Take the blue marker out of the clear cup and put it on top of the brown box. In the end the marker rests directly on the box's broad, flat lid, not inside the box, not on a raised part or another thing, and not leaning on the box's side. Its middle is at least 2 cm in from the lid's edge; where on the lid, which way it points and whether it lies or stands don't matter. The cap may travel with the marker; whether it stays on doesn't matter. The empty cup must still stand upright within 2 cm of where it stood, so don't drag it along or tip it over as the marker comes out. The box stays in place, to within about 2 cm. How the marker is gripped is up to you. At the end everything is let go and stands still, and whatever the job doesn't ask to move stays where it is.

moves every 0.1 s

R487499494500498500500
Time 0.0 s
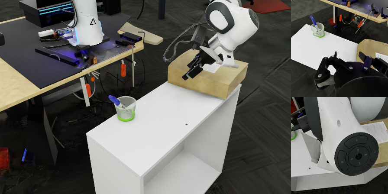C535 R544647506442576529535492593089e495534539

R473497488499496499500
R460495482499494498500
R452492479498492498500
R452488481498492497500
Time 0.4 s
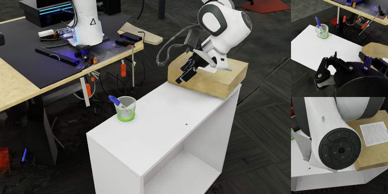C535 R535649500441577525531492595089e492529538

R451487483498492497494
R450487485498491497494
R451488486498491497500
R450489485498491497500
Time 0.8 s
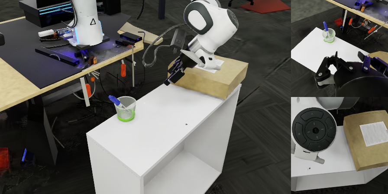C535 R522647494441578520524494597083e486520538

R449490485498490497500
R451491485498490496500
R450492486498490496491
R450493486498489496491
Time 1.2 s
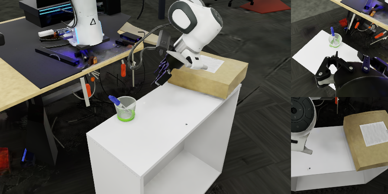C535 R508647489440579514516495599077e481513538

R452493486498489496493
R452495486498489496495
R452496486498488496495
R455496488498489496500
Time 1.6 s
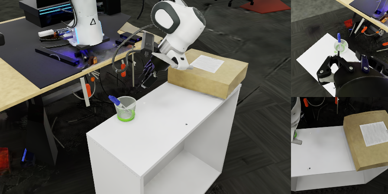C535 R495648483441581506506497600068e475508538

R460497490498489496500
R466497492498490496500
R472497493499491496500
R477497495499492496500
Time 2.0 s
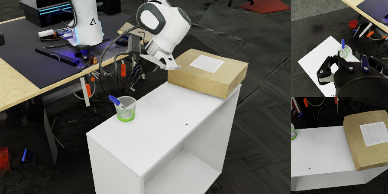C535 R485649480442582500497498600068e471504538

R484495497499494497500
R487495497499495497500
R489495497499495497500
R489496496499495497500
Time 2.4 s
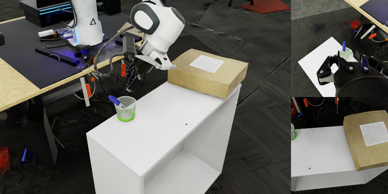C535 R481650479443582497494499600068e470503539

R489496496499495497500
R489496496499495497500
R489496496499495497500
R490496497499496498500
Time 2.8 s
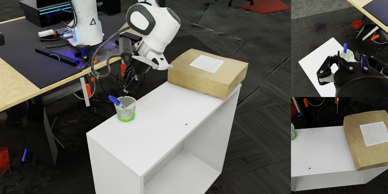C535 R478651478444583495490500600068e469502539

R493495498500497498500
R496494499500498498500
R498494499500498498500
R498494499500498498500
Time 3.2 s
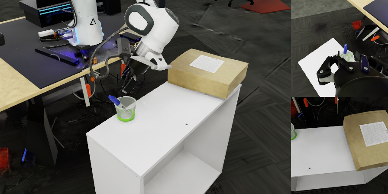C535 R477651478444583495490499599068e468502539

R498494499500498498500
R498494499
R498495499
R499497500
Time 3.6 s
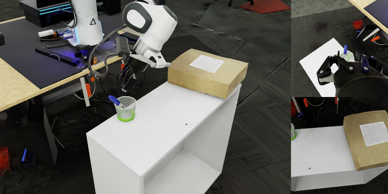C535 R477650478446584494488500599068e467501539

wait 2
R501502500
R501502499
R501502499
R501502499
R501502499
R501502499
R501502499
R501502499
R501502499
R501502499
R501502499
R501502499
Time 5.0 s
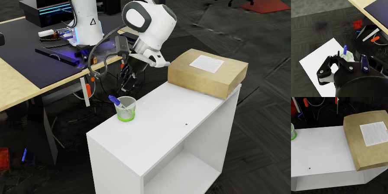C535 R476649478446584494488499599068e467500540

R501501499
R501501498
R501500498
hold
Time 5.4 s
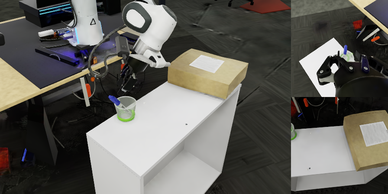C535 R477650478446584494488499599068e467501539

hold
hold
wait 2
R495510499500500500492
R491520498500499500492
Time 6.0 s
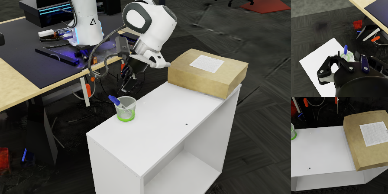C535 R476650477446584494487499599063e467501539

R486527497500499500488
R484531497499500500494
R484528497499501500494
R487524497
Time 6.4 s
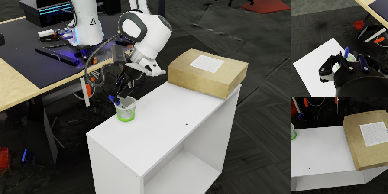C535 R472659477445583493486499599053e469505536

R491517497499501499493
R495511497499501499494
R497505497499502499490
R499502498499502499494
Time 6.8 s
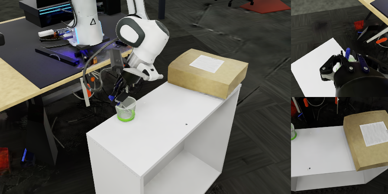C535 R470662477445583493485498599043e470508534

R500500498498502499490
R500500499499502499494
R500500499499502499489
R500500499499501499494
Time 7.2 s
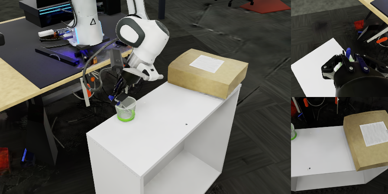C535 R470662476445583493486499599033e470508534

R500500500499501499468
R500500501500500499472
R500499501500500499475
R500499502500500499482
